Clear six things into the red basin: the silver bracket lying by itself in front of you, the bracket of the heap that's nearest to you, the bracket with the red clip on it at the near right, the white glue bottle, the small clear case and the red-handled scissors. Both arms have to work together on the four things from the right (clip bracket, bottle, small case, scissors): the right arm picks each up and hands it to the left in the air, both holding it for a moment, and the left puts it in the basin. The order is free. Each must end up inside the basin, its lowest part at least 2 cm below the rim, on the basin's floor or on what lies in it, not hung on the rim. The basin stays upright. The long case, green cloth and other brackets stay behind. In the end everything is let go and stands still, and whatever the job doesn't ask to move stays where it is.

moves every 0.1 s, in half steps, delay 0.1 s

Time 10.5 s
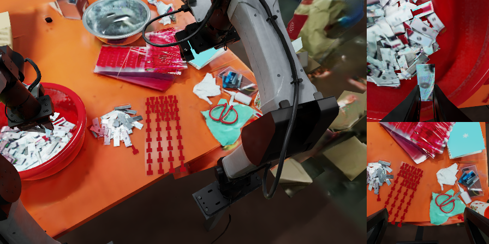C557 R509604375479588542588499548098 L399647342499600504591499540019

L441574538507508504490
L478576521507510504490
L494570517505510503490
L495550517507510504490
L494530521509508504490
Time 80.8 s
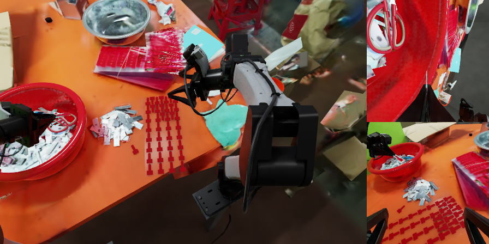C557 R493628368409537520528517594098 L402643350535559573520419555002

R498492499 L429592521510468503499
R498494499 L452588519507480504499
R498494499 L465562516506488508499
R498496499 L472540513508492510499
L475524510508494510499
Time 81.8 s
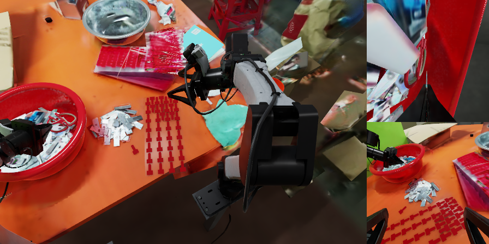C557 R493627368409536520528518594098 L393659353522555581512417554002

L488520497
L490512497
L494502500
hold
hold
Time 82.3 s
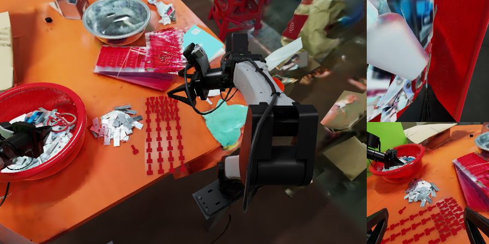C557 R492627368409536520528518594098 L391661353520555581511417554002

hold
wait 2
L502502499498500499516
L502502499498500499516
L501502498498500499512
hold
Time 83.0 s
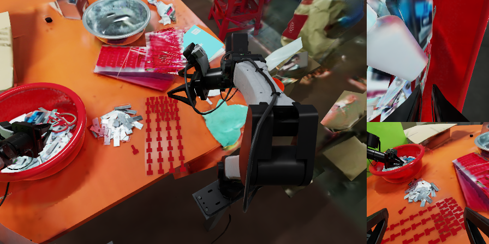C557 R492627368409536520528518594098 L391661353519555581511417554016

hold
hold
hold
hold
L498492493
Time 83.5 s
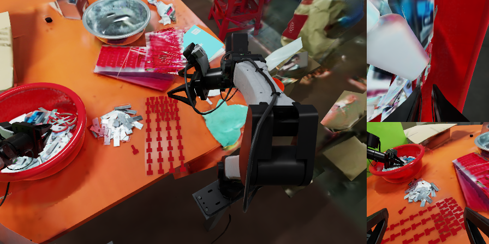C557 R492627368409536520528518594098 L391662353520556581511417555016

L496484484
L493458471
L494430461
L507384473507504506519
L521352489509508504519
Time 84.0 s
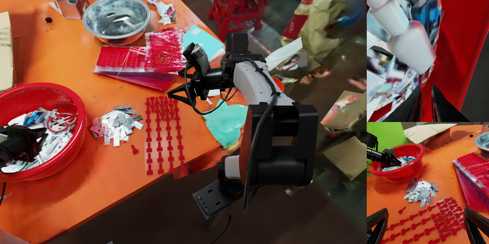C557 R492627368409536520528518594098 L389659348518558579507419558021

L541340492507510504537
L556344483506508502527
L569372472501508498540
L568396468499506496526
L550428474497502495525
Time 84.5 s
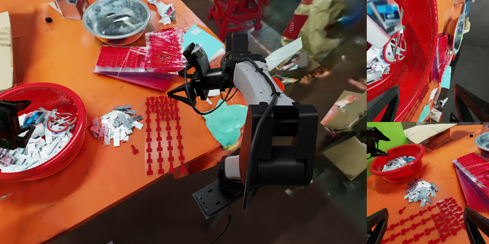C557 R492627368409536520528518594098 L394634346518555582512417554073

L537446478497500497512
L524464488499500498506
L516470496
L511470499
L508468500505502503500
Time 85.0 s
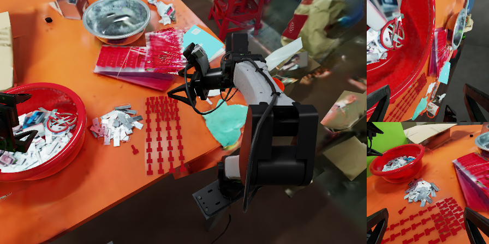C557 R492627368409536520528518594098 L400627342520558579509418557098

L508468502507502506500
L507466504507502506500
L505470503507502506500
L503478503505500503500
L500492500
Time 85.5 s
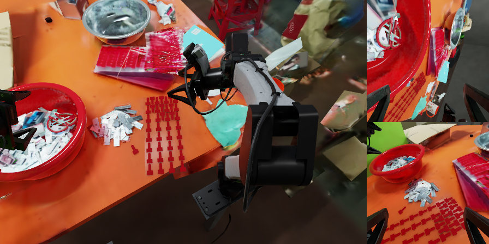C557 R492627368409536520528518594098 L401624342520556580511417555098

L500500500
hold
hold
hold
hold
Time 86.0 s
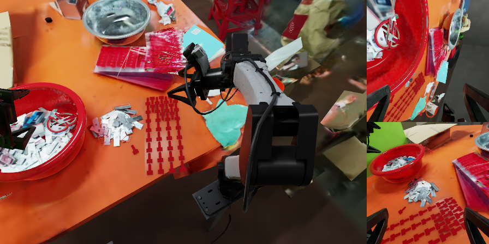C557 R492627368409536520528518594098 L401623342519556581511417555098

hold
hold
hold
hold
hold
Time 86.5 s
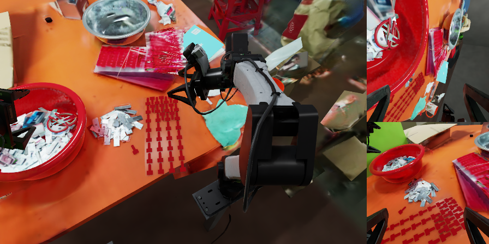C557 R492627368409536520528518594098 L401623342519556581511417555098

hold
hold
hold
hold
hold
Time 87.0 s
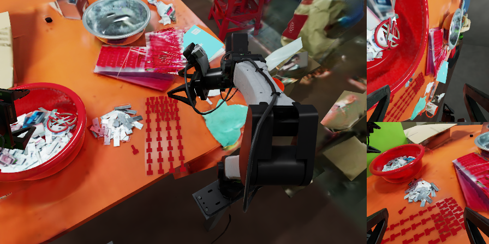C557 R492627368409536520528518594098 L401623342519556581511417555098

done
